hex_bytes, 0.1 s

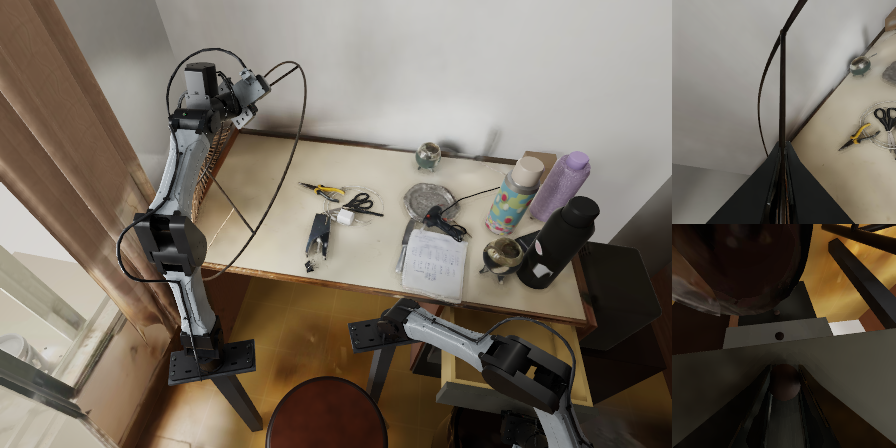R 452 1081 236, 2 80 61, -98 -12 18, 28. L -199 548 853, 46 29 84, 57 63 -53, 6. Camera 969, 0 78 63, 100 0 0

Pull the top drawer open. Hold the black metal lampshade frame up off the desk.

8008008008027F57FFFFF802803803800800800FFF
